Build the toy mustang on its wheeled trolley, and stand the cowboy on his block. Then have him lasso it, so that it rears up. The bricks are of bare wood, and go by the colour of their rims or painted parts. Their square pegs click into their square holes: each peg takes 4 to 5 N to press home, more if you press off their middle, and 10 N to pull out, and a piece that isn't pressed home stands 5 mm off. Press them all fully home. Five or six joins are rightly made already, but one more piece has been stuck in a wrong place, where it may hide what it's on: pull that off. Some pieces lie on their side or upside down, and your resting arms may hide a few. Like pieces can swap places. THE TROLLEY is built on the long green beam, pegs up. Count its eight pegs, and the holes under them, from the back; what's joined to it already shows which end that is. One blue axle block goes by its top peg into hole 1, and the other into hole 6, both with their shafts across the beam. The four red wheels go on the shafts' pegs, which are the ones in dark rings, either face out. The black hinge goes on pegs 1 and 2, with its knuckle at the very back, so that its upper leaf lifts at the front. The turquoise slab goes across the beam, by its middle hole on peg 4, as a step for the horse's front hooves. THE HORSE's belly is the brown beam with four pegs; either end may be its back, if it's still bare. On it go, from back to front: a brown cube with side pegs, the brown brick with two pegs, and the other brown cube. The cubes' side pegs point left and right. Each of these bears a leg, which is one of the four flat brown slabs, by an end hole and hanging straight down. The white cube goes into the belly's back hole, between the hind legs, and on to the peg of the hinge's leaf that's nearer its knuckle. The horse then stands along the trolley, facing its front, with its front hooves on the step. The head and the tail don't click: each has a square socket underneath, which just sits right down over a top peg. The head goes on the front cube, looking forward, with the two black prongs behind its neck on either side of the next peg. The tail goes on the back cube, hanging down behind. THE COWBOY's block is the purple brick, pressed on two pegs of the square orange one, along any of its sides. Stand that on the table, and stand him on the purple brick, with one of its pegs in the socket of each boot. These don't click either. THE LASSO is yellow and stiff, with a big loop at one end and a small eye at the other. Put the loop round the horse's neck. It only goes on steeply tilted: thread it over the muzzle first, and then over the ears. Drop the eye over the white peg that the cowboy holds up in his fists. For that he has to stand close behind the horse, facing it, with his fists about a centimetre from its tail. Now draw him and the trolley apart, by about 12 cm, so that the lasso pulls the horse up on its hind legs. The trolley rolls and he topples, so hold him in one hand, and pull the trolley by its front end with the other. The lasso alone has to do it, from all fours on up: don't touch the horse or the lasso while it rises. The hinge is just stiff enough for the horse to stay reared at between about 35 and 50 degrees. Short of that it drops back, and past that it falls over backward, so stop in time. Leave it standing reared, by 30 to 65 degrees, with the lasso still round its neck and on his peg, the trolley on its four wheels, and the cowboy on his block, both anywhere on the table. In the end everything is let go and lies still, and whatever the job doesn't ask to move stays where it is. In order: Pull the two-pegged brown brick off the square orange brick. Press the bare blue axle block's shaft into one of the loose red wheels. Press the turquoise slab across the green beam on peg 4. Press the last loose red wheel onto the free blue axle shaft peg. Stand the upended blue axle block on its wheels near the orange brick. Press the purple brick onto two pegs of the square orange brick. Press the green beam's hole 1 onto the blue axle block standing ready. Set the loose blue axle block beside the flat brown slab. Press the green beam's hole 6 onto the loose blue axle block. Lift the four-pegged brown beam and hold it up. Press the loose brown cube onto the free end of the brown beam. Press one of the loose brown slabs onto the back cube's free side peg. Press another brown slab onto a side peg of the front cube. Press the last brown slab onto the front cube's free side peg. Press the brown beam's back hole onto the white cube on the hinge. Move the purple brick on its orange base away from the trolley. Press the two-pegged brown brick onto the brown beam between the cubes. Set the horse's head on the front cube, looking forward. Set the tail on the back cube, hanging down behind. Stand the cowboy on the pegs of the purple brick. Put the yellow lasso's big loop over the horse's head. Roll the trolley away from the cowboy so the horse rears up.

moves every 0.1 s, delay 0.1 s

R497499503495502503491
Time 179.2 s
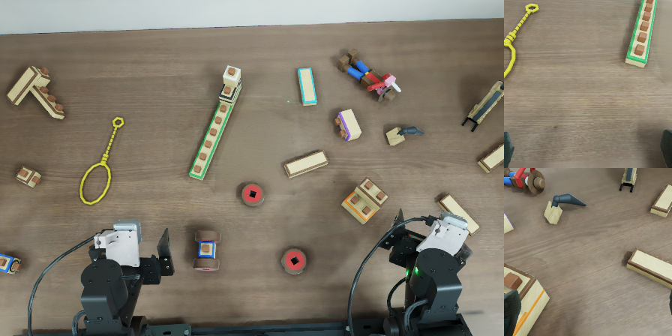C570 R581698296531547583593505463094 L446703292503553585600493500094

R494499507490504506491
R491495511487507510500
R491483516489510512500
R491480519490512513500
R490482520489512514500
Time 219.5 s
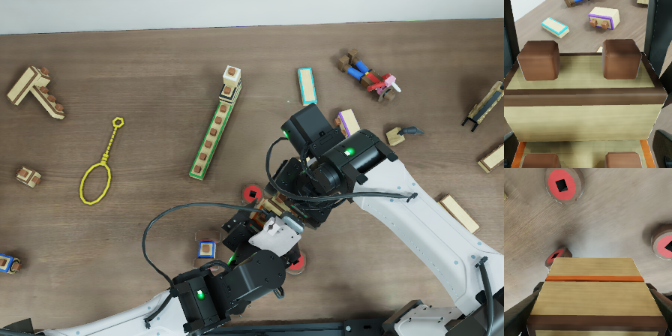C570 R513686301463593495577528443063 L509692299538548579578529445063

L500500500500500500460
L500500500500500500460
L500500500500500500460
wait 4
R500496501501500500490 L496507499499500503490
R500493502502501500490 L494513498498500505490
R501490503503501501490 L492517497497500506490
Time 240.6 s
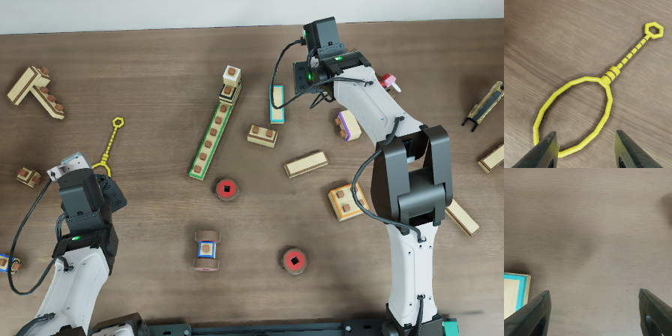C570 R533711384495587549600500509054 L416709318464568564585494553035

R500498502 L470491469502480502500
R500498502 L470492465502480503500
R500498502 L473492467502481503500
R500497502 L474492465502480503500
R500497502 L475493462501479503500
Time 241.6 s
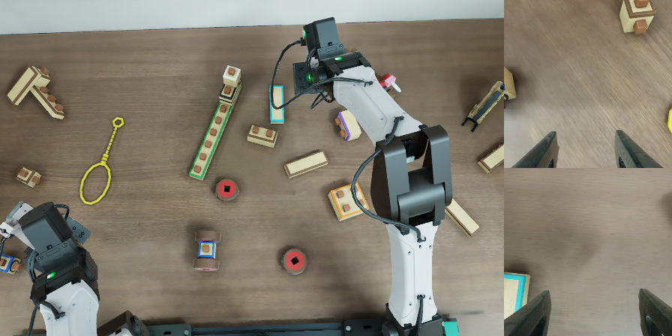C570 R533712384496587549600500509054 L397708291440570537552499586035

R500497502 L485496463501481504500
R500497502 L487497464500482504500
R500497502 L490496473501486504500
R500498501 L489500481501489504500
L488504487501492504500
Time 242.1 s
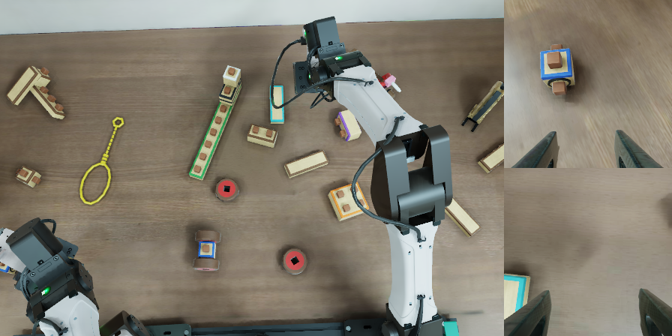C570 R533711385495587550600500509054 L393708279433570524535501594035

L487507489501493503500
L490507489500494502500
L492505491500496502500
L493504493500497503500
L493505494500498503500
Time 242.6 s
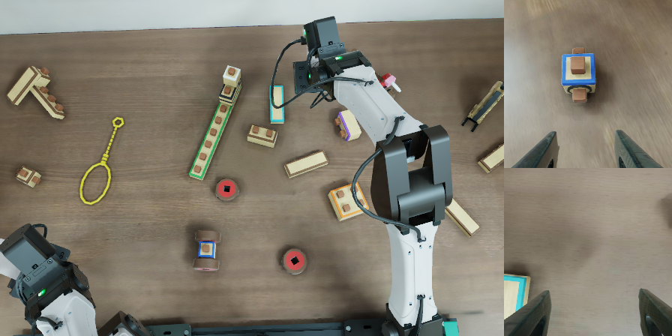C570 R533711385495587550600500509054 L389711276431570519527501596035

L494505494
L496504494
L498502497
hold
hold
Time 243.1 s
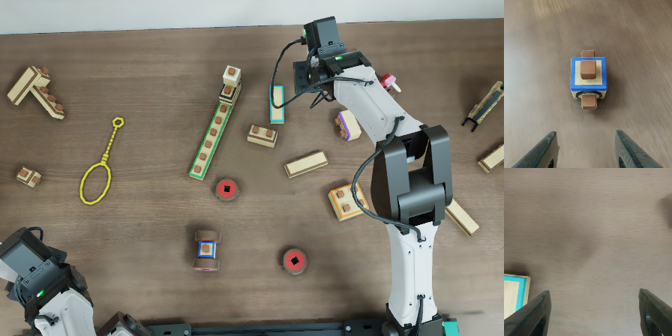C570 R533711385495587550600500509054 L387712275430569517525502597035

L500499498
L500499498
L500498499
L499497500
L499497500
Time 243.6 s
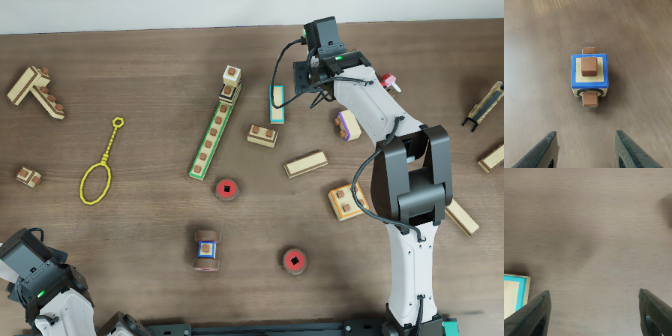C570 R533711385495587550600500509054 L387713275430569517526503597035

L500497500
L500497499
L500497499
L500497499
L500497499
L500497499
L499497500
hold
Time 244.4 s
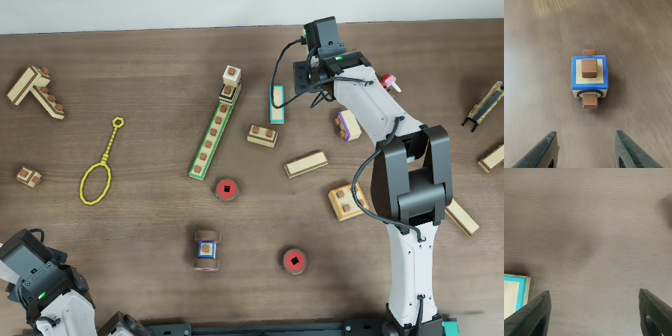C570 R533711385495587550600500509054 L387713275429569517526502597035

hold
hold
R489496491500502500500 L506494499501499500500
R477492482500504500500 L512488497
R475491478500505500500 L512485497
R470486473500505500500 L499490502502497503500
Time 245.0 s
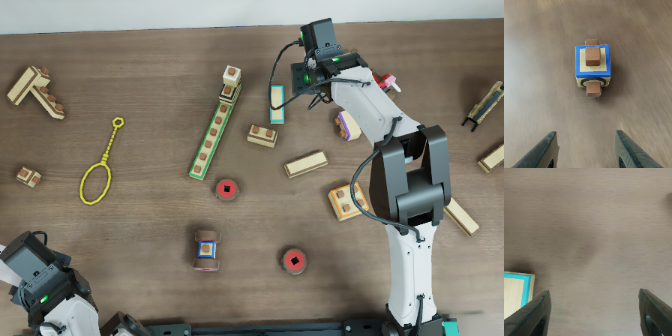C570 R531712383496587549600500508054 L390712273431570517527503596035

R474479475501507500500 L489497504502497503500
R481476477502508500500 L486502504501497502500
R486479481502508500500 L490506501
R491488485502507500500 L495505500
R494496490501507499500 L498503499
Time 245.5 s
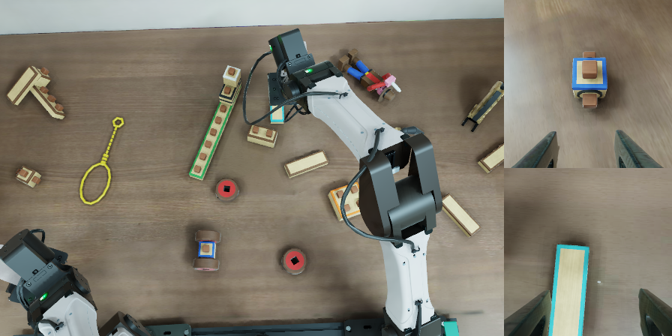C570 R519709375496587549600501506054 L387712275429568518525501597035

R495500492501506499500 L499502499
R495500494501505499500
R495502495501505499500 L500502500
R495504495501504499500 L500502501
R494506496500504499500 L500502500
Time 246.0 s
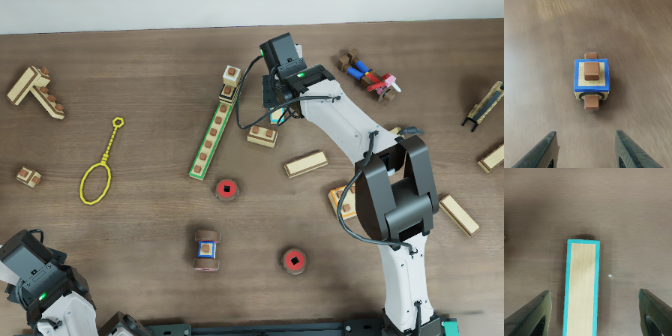C570 R516709374497587550600502502054 L387712275428568517524501597035

R495509495499504498500
R497509495499503498500
R499509496499503498500
R500509496499503497500
R500509496499503497500
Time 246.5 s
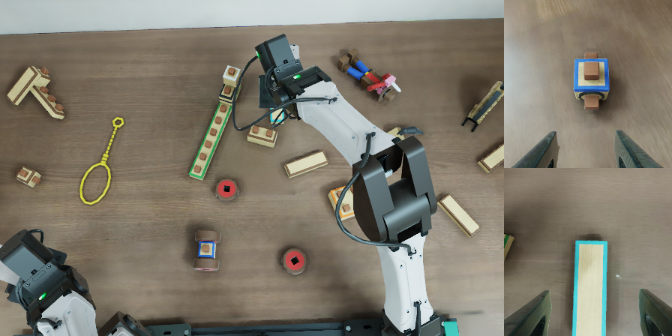C570 R515709374497586551600503501054 L387712275429568517524501597035

R500509496499503498500
R500509496499502498500
R500509496499502498500
R500509496499502498500
R501510495498502497500
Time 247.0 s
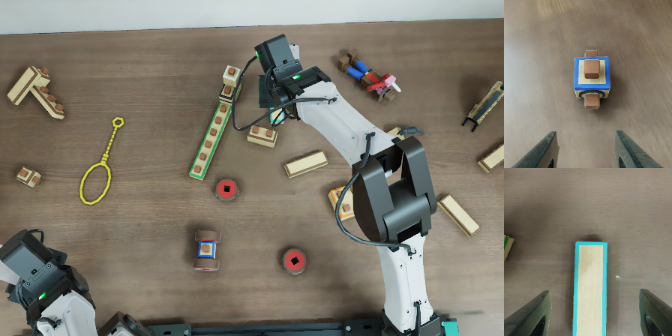C570 R515708374497586551600503500054 L387712274429568517524502597035

R501510495498502497500
R501510495498502497500
R501509496498502497500
R500509495498502498500
R500508496
R500506496
R500506496
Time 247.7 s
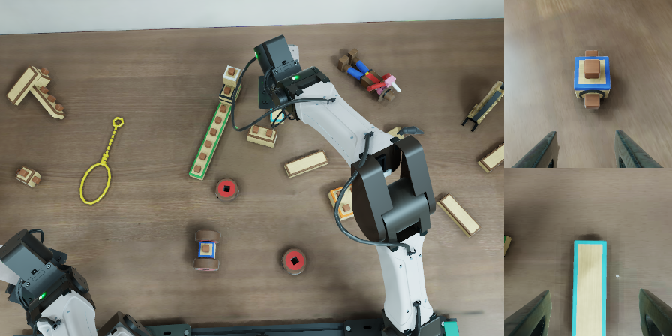C570 R515709374498586551600502500054 L387712274429568517524502597035

R500507496
R500506496
R500506496
R500506496
R500506496
R500506496
R501506497
R501506497
R502505498
R501504498
R501503498
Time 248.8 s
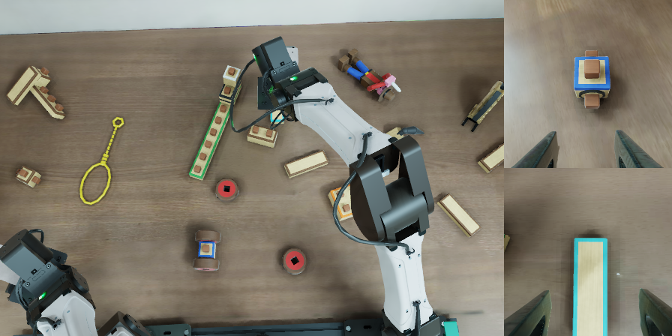C570 R515710373499586550600502499054 L387712274429568517524502597035

R501503498
R500513503 L492507503
R499520507 L485512504
R499520508 L489515502
R499515511 L493515501
R498505515503500501500 L493513502
R498501517504500501500 L493514501
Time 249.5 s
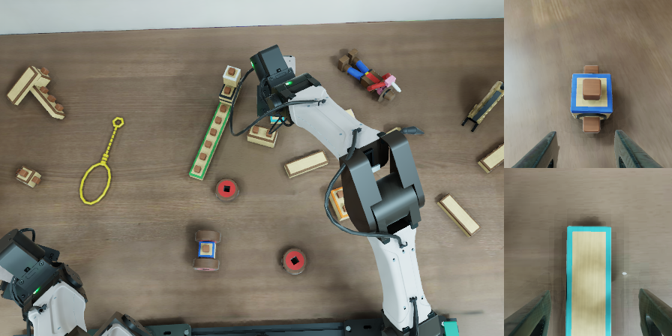C570 R514720374501588547600499499054 L380716276428567517523501597035

R499500516504500501500 L495513500
R500497513504499501500 L499509500
R500497513504499501500 L499508500
R500497513503499501500 L497507501
R500500513 L497509500
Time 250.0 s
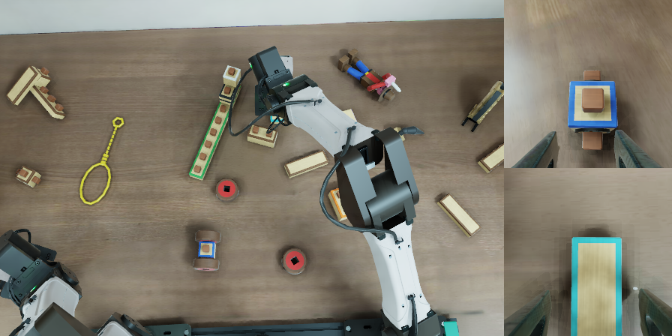C570 R514722376500588548600500499054 L378719277428567517524501597035

R500501513 L497509501
R501499513503499501500 L497506501
R501495512503499501500 L499504500
R502494511503499501500
R502494510
